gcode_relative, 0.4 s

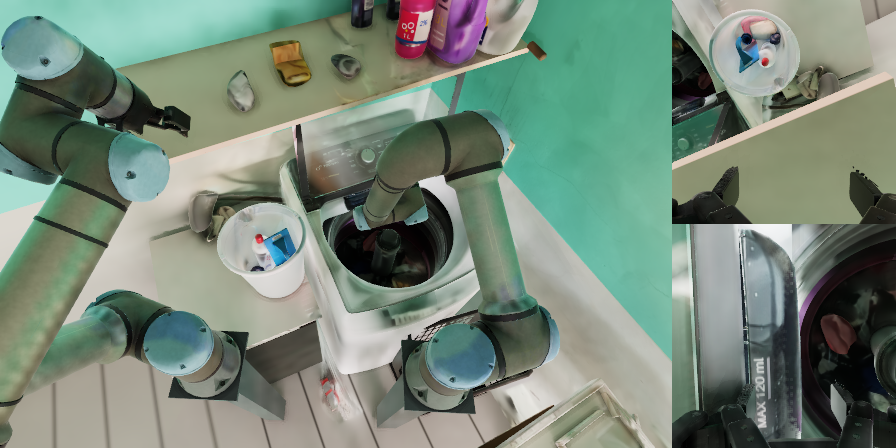R 673 -170 -543, 36 17 -92, -83 -40 -40, 64. L 369 331 65, 47 0 -88, 1 100 0, 88. Camera -175 -47 603, 53 3 -85, 5 -100 -1

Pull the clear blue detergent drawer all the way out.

T1 G91 G1 X0.6 Y1.0 Z-0.7 A0.1 B-0.1 C0.0 S63.6
